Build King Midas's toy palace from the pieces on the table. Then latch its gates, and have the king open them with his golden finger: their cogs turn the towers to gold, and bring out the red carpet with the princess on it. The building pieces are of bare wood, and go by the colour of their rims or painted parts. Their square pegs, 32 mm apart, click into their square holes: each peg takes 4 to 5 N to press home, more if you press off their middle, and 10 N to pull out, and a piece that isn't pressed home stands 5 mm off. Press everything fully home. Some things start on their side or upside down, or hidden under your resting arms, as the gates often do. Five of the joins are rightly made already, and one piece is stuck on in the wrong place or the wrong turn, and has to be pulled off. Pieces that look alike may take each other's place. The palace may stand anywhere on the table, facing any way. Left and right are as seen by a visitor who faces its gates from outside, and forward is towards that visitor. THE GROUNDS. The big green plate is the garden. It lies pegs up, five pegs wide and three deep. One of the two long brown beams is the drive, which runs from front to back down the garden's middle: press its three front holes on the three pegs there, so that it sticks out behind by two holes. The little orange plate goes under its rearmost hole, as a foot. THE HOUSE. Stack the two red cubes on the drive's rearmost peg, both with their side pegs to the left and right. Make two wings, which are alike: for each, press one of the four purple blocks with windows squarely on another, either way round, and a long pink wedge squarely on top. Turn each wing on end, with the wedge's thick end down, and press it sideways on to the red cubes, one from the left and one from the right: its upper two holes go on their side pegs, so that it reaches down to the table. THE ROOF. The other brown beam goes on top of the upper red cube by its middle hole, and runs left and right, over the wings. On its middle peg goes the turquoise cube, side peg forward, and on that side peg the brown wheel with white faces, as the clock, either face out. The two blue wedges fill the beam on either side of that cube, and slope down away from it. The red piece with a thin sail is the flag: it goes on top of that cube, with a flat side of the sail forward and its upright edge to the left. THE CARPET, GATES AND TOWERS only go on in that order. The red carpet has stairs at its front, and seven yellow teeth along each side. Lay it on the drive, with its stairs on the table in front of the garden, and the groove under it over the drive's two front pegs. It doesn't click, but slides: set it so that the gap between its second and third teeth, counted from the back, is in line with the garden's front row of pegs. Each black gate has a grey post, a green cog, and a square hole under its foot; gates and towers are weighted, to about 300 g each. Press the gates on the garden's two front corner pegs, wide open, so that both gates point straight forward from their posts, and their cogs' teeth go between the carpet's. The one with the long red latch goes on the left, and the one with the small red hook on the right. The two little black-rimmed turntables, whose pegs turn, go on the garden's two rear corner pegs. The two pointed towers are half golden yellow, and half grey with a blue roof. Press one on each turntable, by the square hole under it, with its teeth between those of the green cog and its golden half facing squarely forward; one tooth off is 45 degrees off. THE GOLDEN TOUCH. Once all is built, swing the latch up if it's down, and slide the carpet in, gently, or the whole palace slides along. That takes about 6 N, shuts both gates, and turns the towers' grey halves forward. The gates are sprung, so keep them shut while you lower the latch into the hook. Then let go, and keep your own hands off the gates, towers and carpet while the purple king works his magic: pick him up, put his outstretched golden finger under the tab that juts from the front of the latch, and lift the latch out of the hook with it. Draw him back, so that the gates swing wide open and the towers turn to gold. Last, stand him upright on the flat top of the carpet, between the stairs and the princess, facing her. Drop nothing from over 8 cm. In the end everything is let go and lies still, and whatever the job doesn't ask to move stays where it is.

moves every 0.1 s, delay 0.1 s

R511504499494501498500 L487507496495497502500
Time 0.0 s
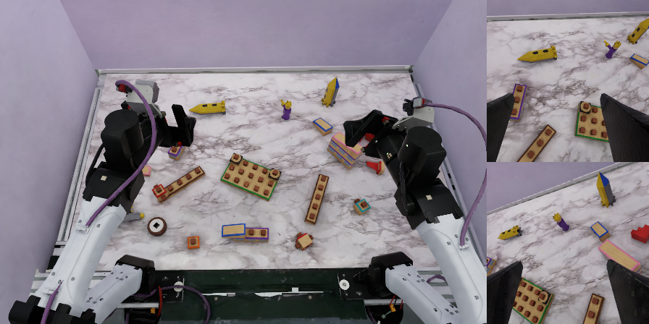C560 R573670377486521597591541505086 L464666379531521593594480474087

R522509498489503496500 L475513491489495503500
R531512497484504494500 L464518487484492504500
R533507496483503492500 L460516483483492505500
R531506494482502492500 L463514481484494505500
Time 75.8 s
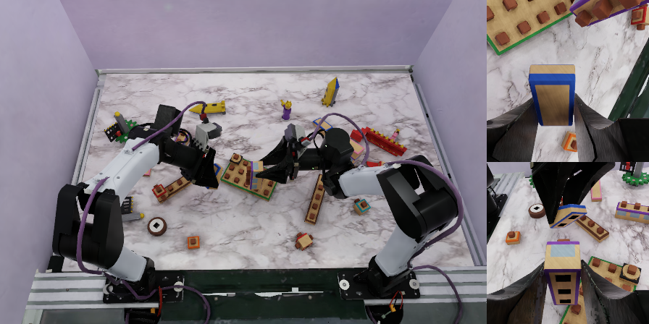C560 R511700362400500496496507600031 L485713359574567506552450431031

R499497500 L496513489476486517490
R499497500 L495512489477486518490
R499498500 L495512490478485519490
R500498500 L494512489479485520490
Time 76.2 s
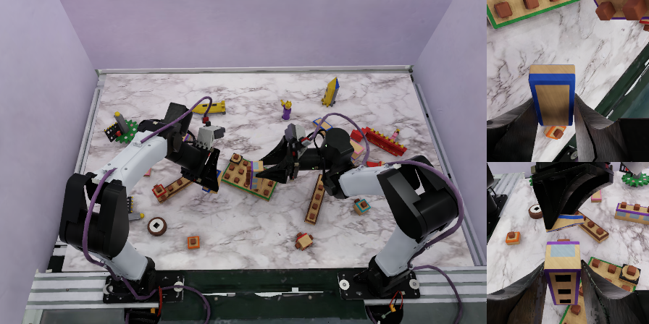C560 R511700362400499496496507600031 L484716356562578500567447448031

R500498500 L494511489480485520490
R499498500 L493511489481485521490
L492511489481485522490
L491511489482485523490
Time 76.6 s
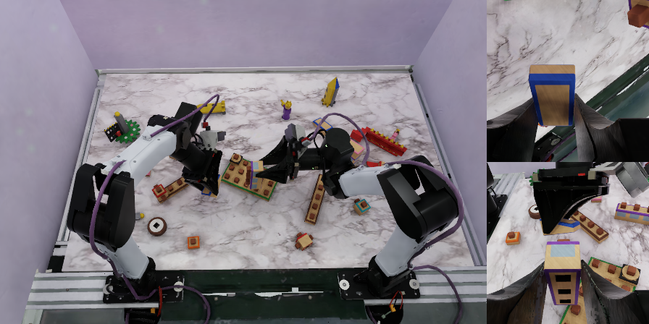C560 R511700362400499496495507600031 L483719354548587494581453466031

L491511489483485524490
R500498500 L489511488484485525490
L489511488485485525490
L488513489487485526490
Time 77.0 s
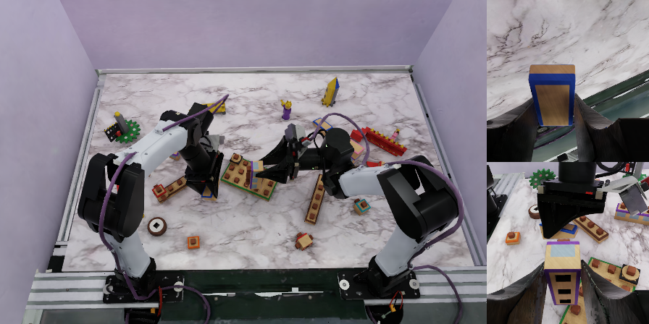C560 R511700362400499496495506600031 L482722353531594487593467482031

L487514489488485527490
L488520490490486526490
L489523491491488523490
L490522493493490518490
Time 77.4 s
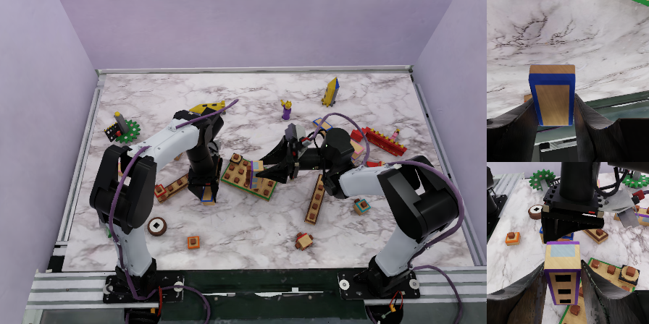C560 R511700362400499496495506600031 L480727352513597482599486496031

L491520494495494513490
L493518494496496509490
L495517494497498506490
L495518492496499505490
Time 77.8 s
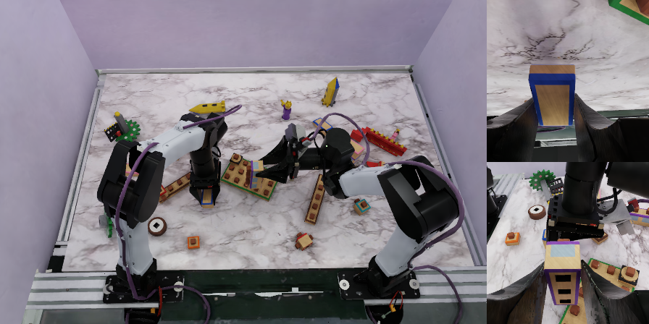C560 R511700362400499496495506600031 L479732352505598480600495503031

L496515493496500505490
L496514493496500504490
L496514493497500504490
L496515491496500504490
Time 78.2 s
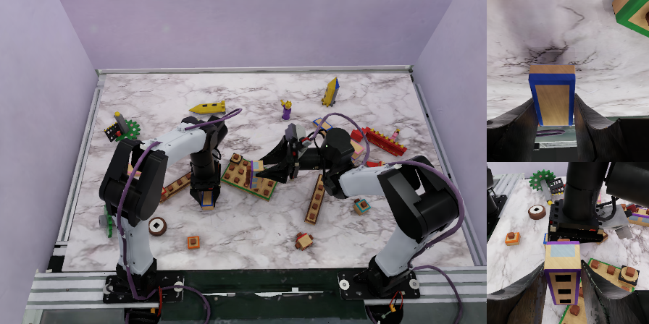C560 R511700362400499495495506600031 L478735352505598480600496504031

L496515491496500504490
L496512492496500504490
L496509492496500504490
L496507492496500504490
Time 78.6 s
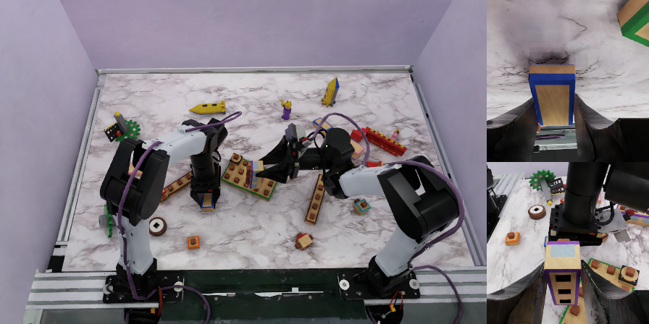C560 R511700362400499495495506600031 L478737351505598480600496504031

L496506492496500504490
L496506491496500504490
L496506491496500504490
L495506491495500505490
L495506491495500505490
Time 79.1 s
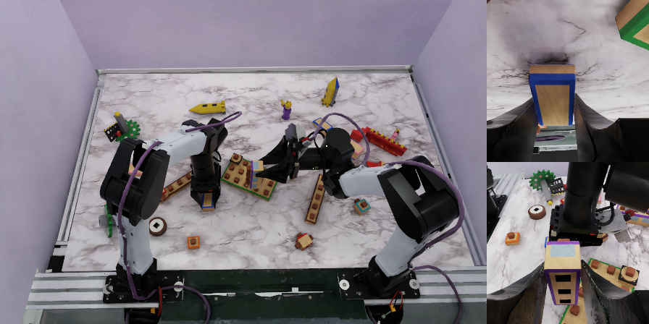C560 R511700362400499495495506600031 L478738352505598481600496504031

L495506491496500505490
L496505491496500504490
L496505491496500504490
L496505491496500504490
L496505491496500504490
L496504491495500504490
L496504491495500504490
L496504491495500504490
L496503491496500504490
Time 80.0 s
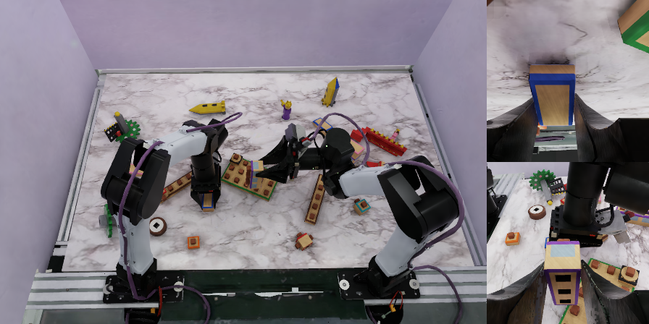C560 R511700362400499495495506600031 L478738352504598480600496504031

L496503491496500504490
R509500501 L496503491496500504535
R519501503 L496503491496501503535
R527500509504504501490 L496494494496501503533
R530498513509507502490 L496485498496500503500
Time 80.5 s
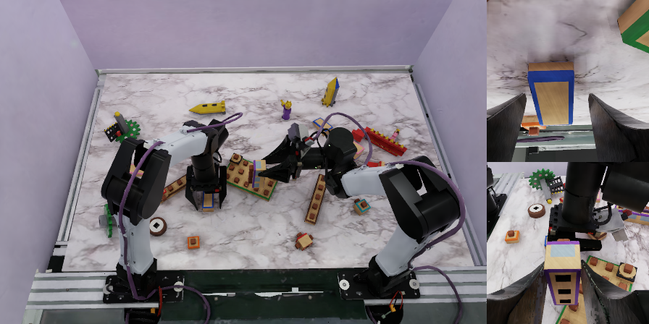C560 R514700363400499496496505600031 L479738351504598480600497504064

R516495516514510502490 L496473502496500503500
R503491519518512502490 L497464507498500502500
R492490520519513501490 L497456508497499501500
R489491522518515501490 L495452505496498500500
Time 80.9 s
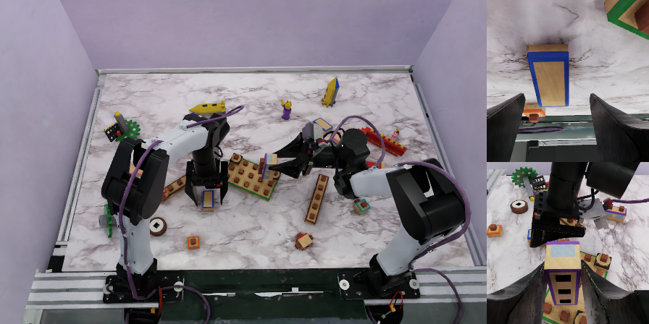C560 R520698368400497505505493600031 L479732353504598479600497504065

R487493520516514501490 L493452503496497500500
R487492522516516500490 L493456506494491496500
R487490525518519500490 L496459508492485491500
R488488526518520500490 L500463512491480487500
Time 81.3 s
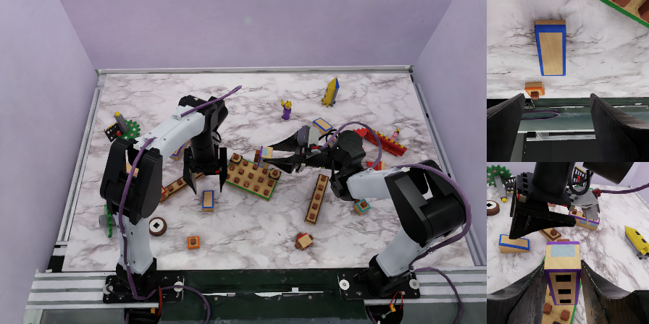C560 R516697372401495515516477596031 L479720357506598479600496508065

R489487525518520499490 L505468514490478484500
R494489521513515499490 L510473513489478483500
R497491516509511500490 L513475514488478482500
R499493512505507500490 L514474516488478481500
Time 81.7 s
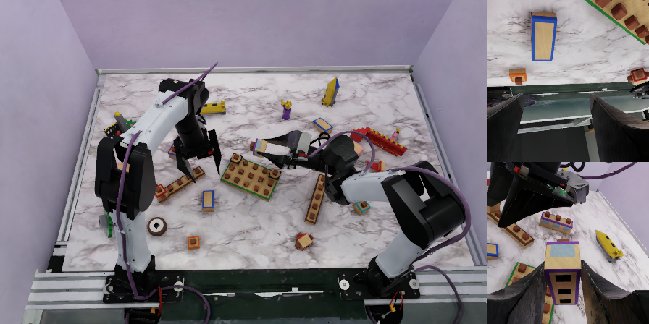C560 R513695377404493528528463589031 L479712363522595478595484528065

R498495508502504500490 L514472519489477481500
R497495506501503501490 L514471520489477480500
R497495504 L514470520489477479500
R497495504 L515469521489478478500
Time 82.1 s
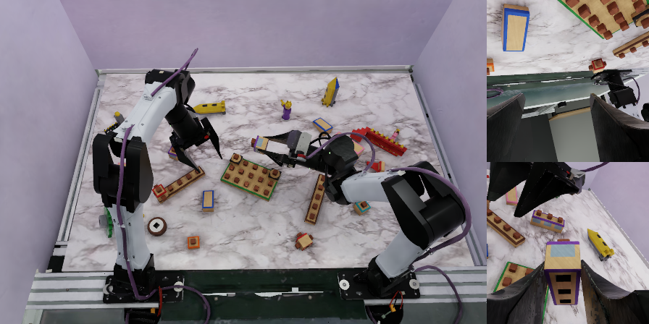C560 R514695378405493531531461587031 L481706370541589479583473548065

R496495504 L514468522489478478500
R496495503 L515467524489478477500
R496495503 L514467525488478476500
R496495503 L514466527488479476500
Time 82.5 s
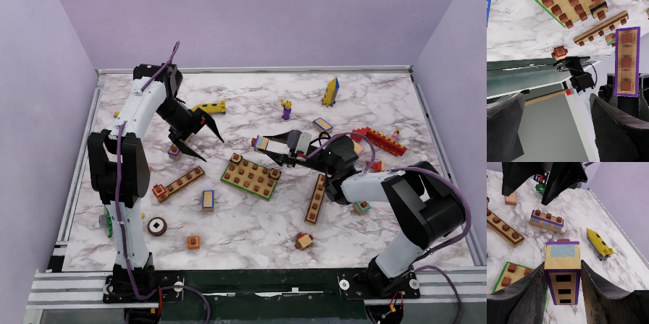C560 R514695378405493531532461586031 L484699376559579482566465566065

R496495503 L514466530489479475500
R496495503 L521474528491482477500
R496495503 L526482523494485479500
R497496503 L527489518495489483500
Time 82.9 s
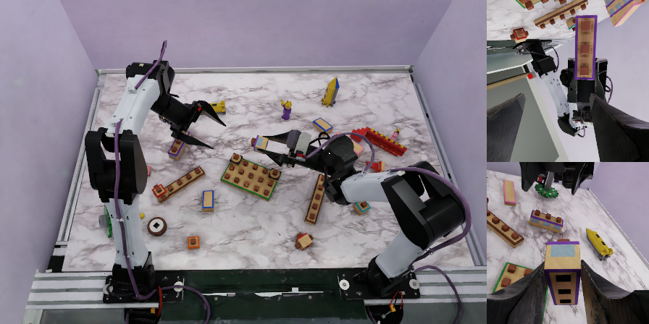C560 R513694378406492532532461586031 L487693383574566488546462580065

R498497503 L525494511497493487500
L523492507500496490500
L520492504501498491500
L516491502501498492500
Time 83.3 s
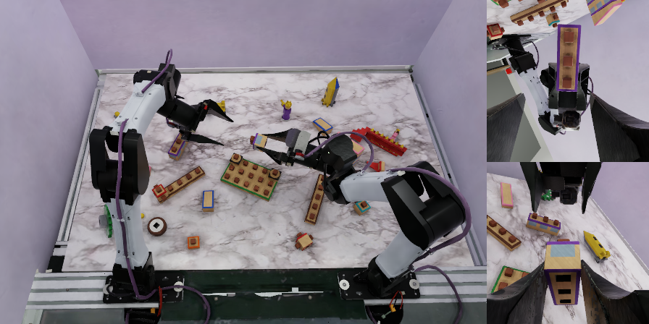C560 R513693379406491533533460586031 L493696386579560491538464585065

L512488502502499493500
L511487501503499493500
L511486500503500493500
L512487498503500493500
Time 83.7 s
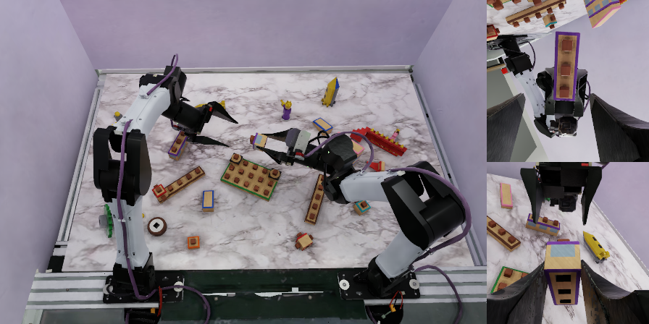C560 R513693379406491533533460585031 L496698387580560491536465587065

R500502500 L511485498503500493500
R500502500 L509484498503500493500
R500502500 L506481498504500493500
R500502500 L504479498504500493500
